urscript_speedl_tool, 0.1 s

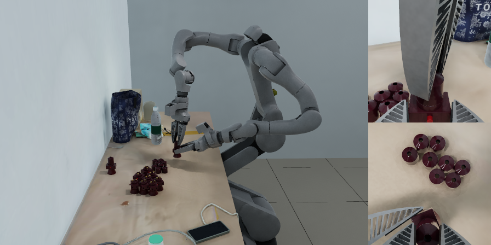R -38 732 1716, -11 99 -10, -71 0 71, 27. L -25 774 1712, -83 43 36, 39 -1 92, 50. Camera 853, 0 34 94, 100 0 0

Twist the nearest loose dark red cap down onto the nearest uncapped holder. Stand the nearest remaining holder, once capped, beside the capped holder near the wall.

speedl(in_tool([0.005, 0.004, -0.009, 0.00, 0.00, 0.00]), a=5) # right
rq_move(229) # right
speedl(in_tool([0.000, 0.000, 0.000, 0.00, 0.00, 0.00]), a=5) # left
rq_move(213) # left
